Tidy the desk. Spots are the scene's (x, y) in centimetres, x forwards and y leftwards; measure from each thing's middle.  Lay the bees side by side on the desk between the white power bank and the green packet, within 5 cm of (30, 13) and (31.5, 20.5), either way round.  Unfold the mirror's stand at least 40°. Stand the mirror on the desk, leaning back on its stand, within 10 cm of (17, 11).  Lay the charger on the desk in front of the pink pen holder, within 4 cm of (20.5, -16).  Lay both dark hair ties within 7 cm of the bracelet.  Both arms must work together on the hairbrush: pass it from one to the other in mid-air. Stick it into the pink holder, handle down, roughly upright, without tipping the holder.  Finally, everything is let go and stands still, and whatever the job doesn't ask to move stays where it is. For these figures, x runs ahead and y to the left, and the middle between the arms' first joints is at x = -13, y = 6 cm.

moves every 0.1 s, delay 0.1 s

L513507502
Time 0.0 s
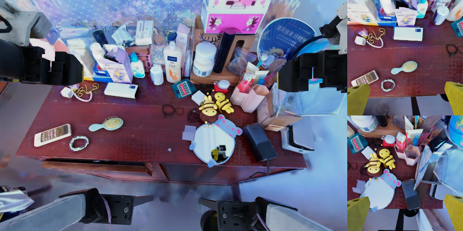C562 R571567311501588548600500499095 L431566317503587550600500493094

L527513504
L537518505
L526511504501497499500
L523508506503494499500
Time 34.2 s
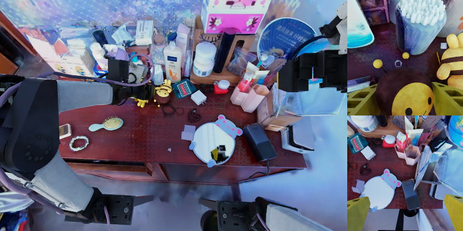C562 R571567311501588548600500499094 L467633361534571562593487464057

L504503494
L503503494
L503503494
L502503495
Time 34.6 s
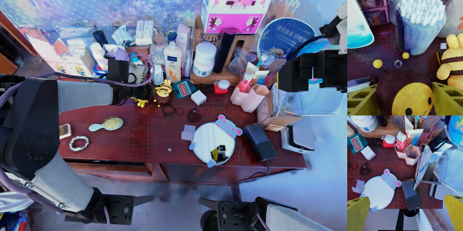C562 R571567311501588548600500499094 L467633361534571562593487464057

L502503494
L502503494
L502503494
L502503495
L502503495
L502503495
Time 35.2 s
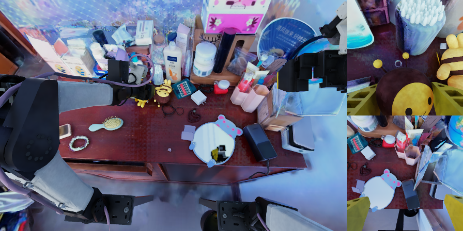C562 R571567311501588548600500499094 L467633361534570562592488464057

L501503495
L501503495
L501503495
L502503495
L502503495
L501503495
L501503495
L501503495
L501503495
L501503495
L501503495
L501503495497500500514
L501503495497500500512
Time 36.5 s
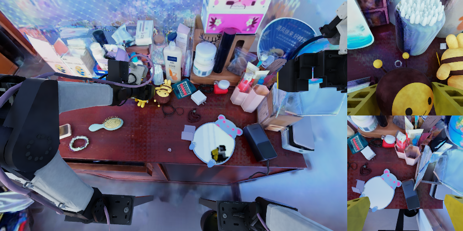C562 R571567311501588548600500499094 L467633361534570563592487464059

L500503495497499500508
L497503496497498501500
L497503496497498501500
L496503496497498501500
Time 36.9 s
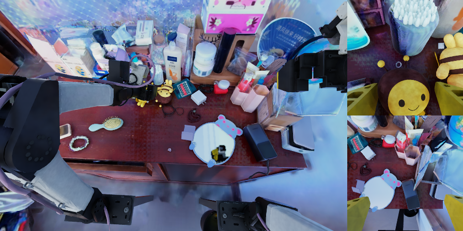C562 R571567311501588548600500499094 L468633360536570562592487462069

L493488491497498501500
L490473485497498501500
L488461480
L487449483
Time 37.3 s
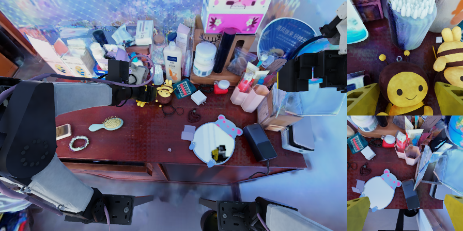C562 R571567311501588548600500499094 L468632356535573558592486463069

L485452489501492498500
L484462491499485496500
L483474492497479495500
L479481492496475495500
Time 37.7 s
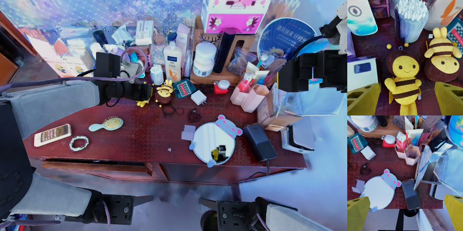C562 R571567311501588548600500499094 L464623350532576557594483470069

L478483492495473495500
L477483493495472494500
L476482494496471494500
L476481494497470495500
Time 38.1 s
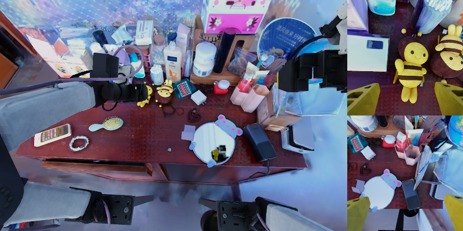C562 R571567311501588548600500499094 L460623345523581554597477493069

L475482493497470495500
L475482493496470495500
L475483492496470495500
L474483492496470495500
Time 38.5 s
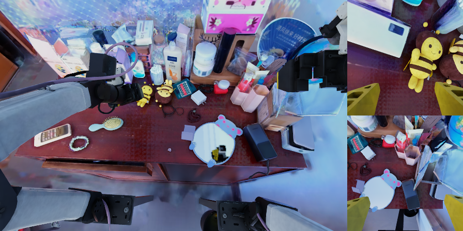C562 R571567311501588548600500499094 L454623341514586550594473521069

L475480494497470496500
L475478496497470496500
L476476497498470496500
L476475498499470496500
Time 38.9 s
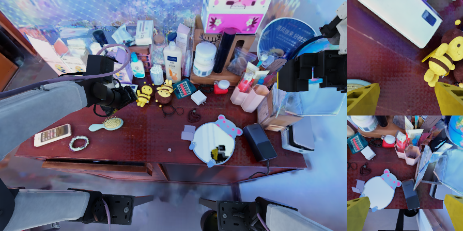C562 R571567311501588548600500499094 L449624335506591541584473548069

L476477496498471496500
L476477495498471497500
L476477495498471497495
L476478495497471497495
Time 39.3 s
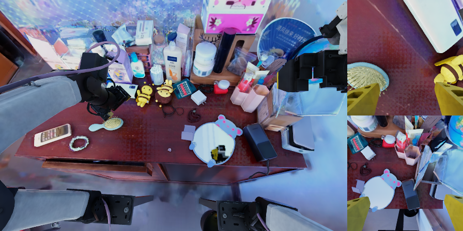C562 R571567311501588548600500499094 L443624331500595533567476570068

L476480494496471497500
L476481493496471498500
L476485492495471498500
L477488490493472498500
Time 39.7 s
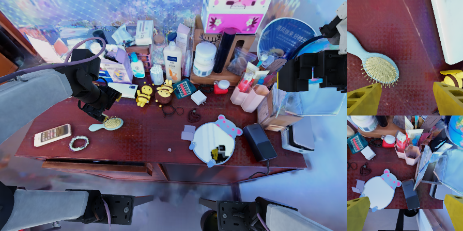C562 R571567311501588548600500499094 L438621327498597525546479586065

L476489490493472498500
L477489490493472497500
L478488490493472497500
L479488489493473497500
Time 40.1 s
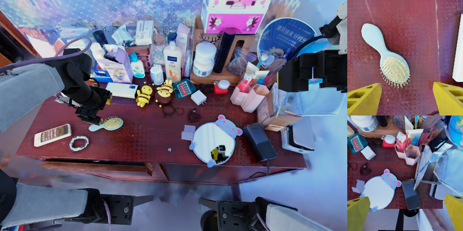C562 R571567311501588548600500499094 L432621323497599514521487597065

L481489489493473496500
L482490488492473496500
L484497490493476497500
L487502492494480497500
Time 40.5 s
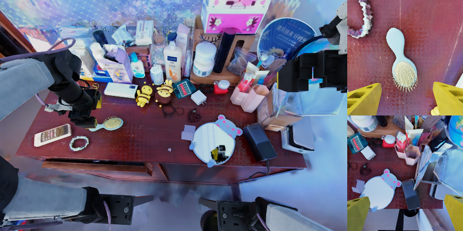C562 R571567311501588548600500499094 L426621319499600504495496600065

L492501495497486499500
L495503499499491500500
L497505500500495501500
L496508500501497501500
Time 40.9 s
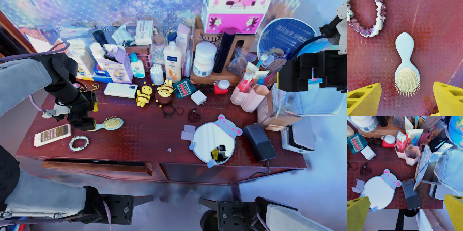C562 R571567311501588548600500499094 L424624317502600499482501598065

L496508502501498502500
L495506504502498502500
L494504506503498502500
L495505505502498502500
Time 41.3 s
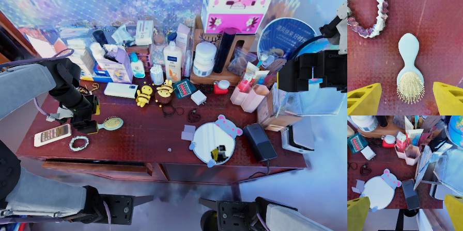C562 R571567311501588548600500499094 L425627316502600498482503598065

L495504505502498502500
L494502504502498502500
L495499504502498502500
L495497504502498502500
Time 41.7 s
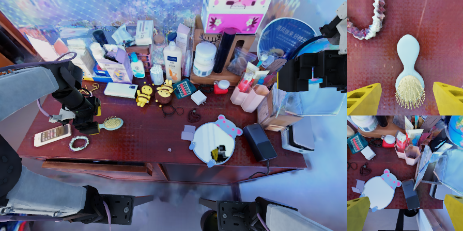C562 R571567311501588548600500499094 L425630317502600498482503598065

L495496504502498502500
L495496503502498502500
L495496503502498502500
L495496503501498502500
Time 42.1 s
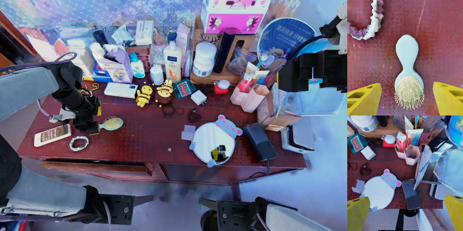C562 R571567311501588548600500499094 L425630317502600498482502598065

L495495503501498502500
L495495503501498502500
L495495503502498502500
L495495503502498502500
L495495503502498502500
L495495503502498502500
L495495503501498502500
L495495503501498502500
L496495503501499502500
L496495503
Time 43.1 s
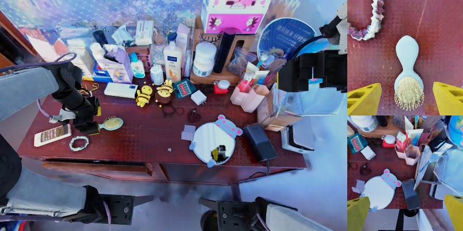C562 R571567311501588548600500499094 L424630317502600498481502598065

L496495503
L496495503
L496495503
L496495503
L496495503
L497496502
L499497500
L500498499
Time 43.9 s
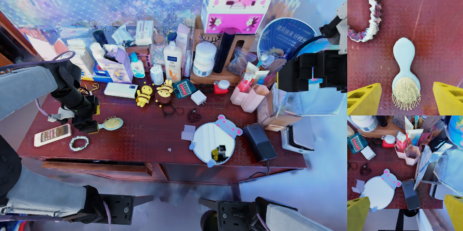C562 R571567311501588548600500499094 L423629318501600499480501598065

hold
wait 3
L499507499
L498514499501499500500
L498515499
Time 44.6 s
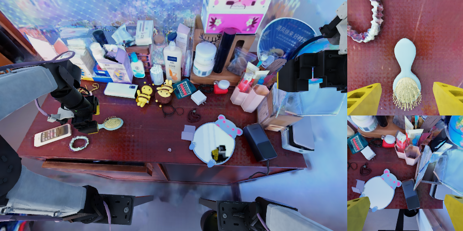C562 R571567311501588548600500499094 L423629318501600499480501598065

L498519497
L498520497
L499521497
L499519497
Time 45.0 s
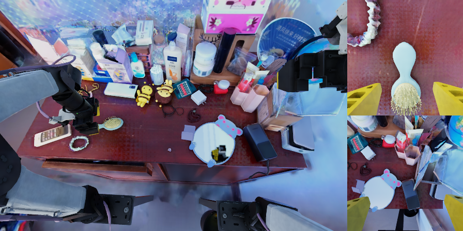C562 R571567311501588548600500499094 L422632317500600501479499598065

L500519498
L500519497
L500520496
L500520496
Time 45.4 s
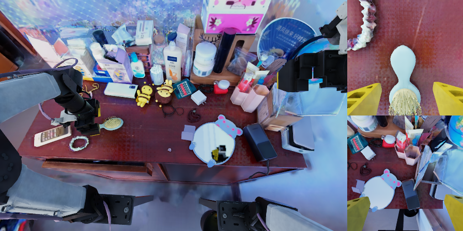C562 R571567311501588548600500499094 L422635318500600502479498598065

L500517496
L501514496
L501512496498500500492
L501512495498500500492
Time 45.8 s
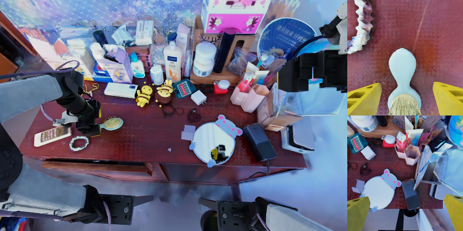C562 R571567311501588548600500499094 L422636318500600502479498598063

L501512495497500499484
L502512494497500499484
L502511494497500499484
L502510495498500499484
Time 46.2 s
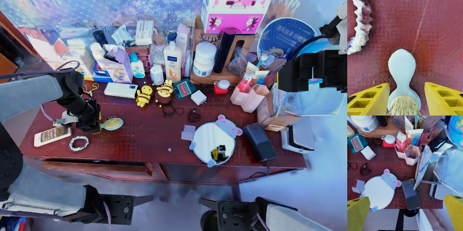C562 R571567311501588548600500499094 L422637318500600502479498598041

L502510495498501499484
L502510495498501499484
L502510495498501499484
L502510495498501499487
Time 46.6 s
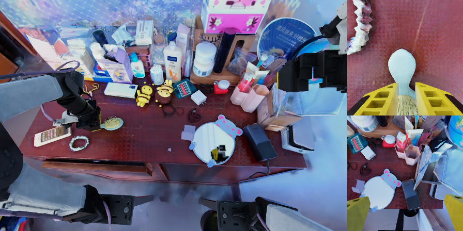C562 R571567311501588548600500499094 L422637318500600502478498598017

L502510495498500499490
L502509495498500499493
L501507497
L501506498
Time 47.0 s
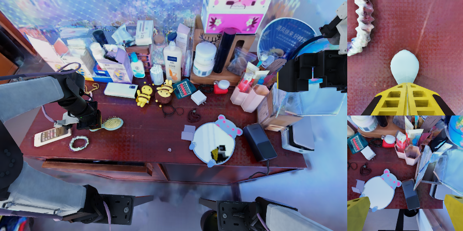C562 R571567311501588548600500499094 L422638317500600501478499598000

L501506498
L501506498
L501506498
L501506498
L501506498
L501506498
L501506498
L501506498
L501506498
L501506498
L501506498499500499540
L501506498499500499540
L502506494497500499531
L504507486493500498507
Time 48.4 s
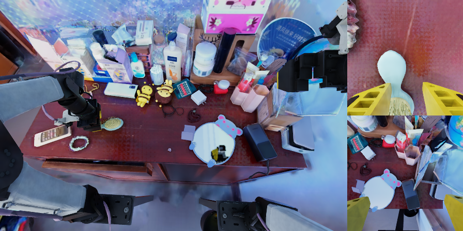C562 R571567311501588548600500499094 L421638321499600506479494597040

L504507484492500498500
L505507483492501498500
L505507483492501498500
L505507483492500498500
L505509483492500498500
L506510483492500498500
L506512483492500498500
L506513482492500498500
L506513482492500498492
L506513482492500498492
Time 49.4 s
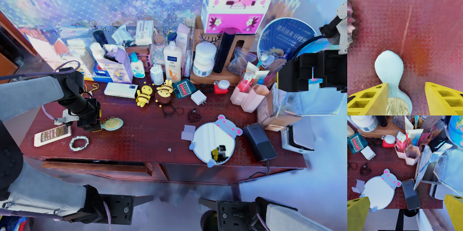C562 R571567311501588548600500499094 L421638321499600507479493597043

L506513484492500498484
L505512486493500498484
L505512488494500498484
L504512492496500499485
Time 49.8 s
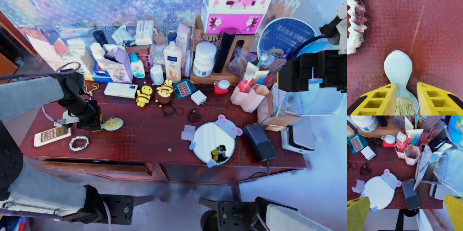C562 R571567311501588548600500499094 L422638319500600503478497598022

L504511494497500499487
L503511495497500499490
L502511498499500499494
L502511499
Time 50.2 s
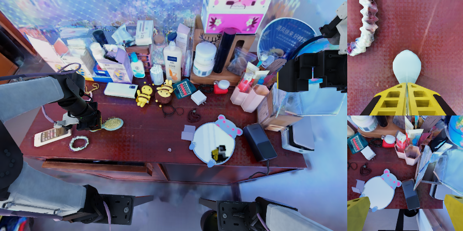C562 R571567311501588548600500499094 L422638316500600500478500598001

L502511499
L502511499
L503511499
L503511499
L503511499
L502511499
L503511499
L503511499
L503511499
L502511499
L502499499
L503487499
L502482500499501500514
L502477501500501500512
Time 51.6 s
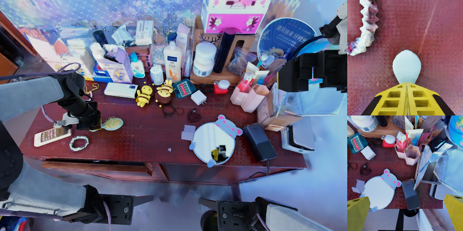C562 R571567311501588548600500499094 L422638316500600499478501598001

L502479502501500500540
L501484502501500500540
L501492501502500500529
L501497503502500500509
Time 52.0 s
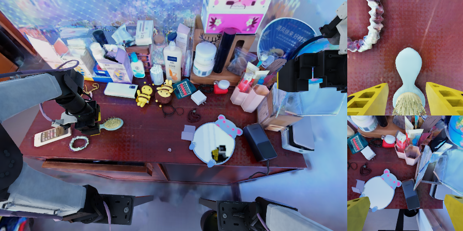C562 R571567311501588548600500499094 L422636316501600498478503598050

L501502503
L501505503
L502507502
L502508502
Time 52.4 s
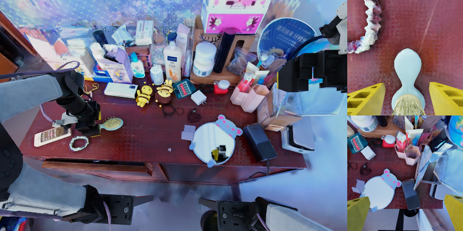C562 R571567311501588548600500499094 L422637316500600499478501598055

L502508502
L502506501
L501506502
L502506502
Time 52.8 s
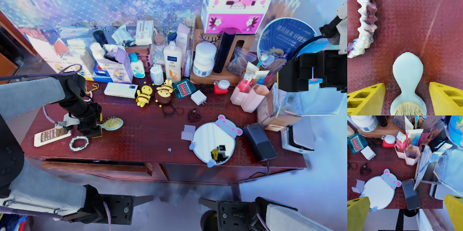C562 R571567311501588548600500499094 L422639316500600499478501598055

L502505501
L502503501
L502503501
L502503501
L502503501
L502503501
L502503501
L502503501
L502503501500500500492
L502503501500500500492
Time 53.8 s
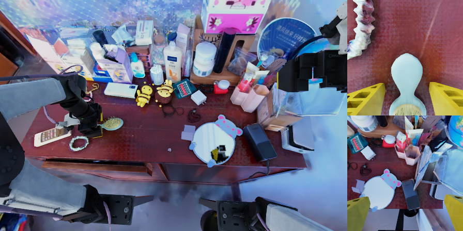C562 R571567311501588548600500499094 L422640317500600500478500598054

L502503500500500500484
L501503499500500500484
L501503499500500500484
L501503499500500500484
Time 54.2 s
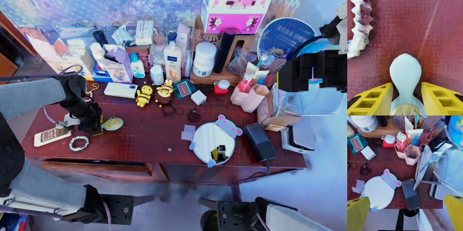C562 R571567311501588548600500499094 L422640317500600500478500598033

L502502499500500500484
L502502500500500500485
L502502500500500500485
L502502500500500500492
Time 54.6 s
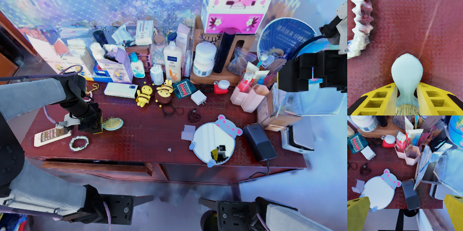C562 R571567311501588548600500499094 L422640317500600500478500598024

L501502500500500500492
L501502500500500500492
L501502500
L502502500
L502502500
L501502500
L501502499
L501502499
L501502499
L501487499
L501472500
L501466499
